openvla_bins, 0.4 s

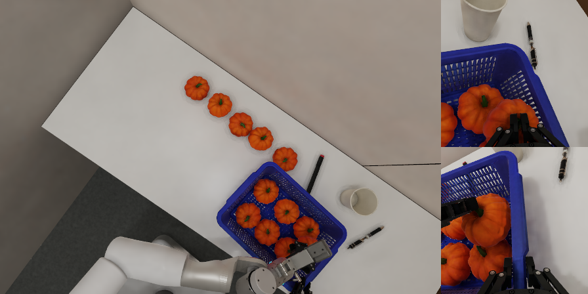R 256 411 891, 34 -68 65, 68 66 33, 17. L 273 307 871, 72 -8 69, 46 80 -39, 4. Camera 1012, 0 -8 -100

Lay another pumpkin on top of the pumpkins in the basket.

128 128 128 128 128 128 0 128 128 129 127 128 129 84
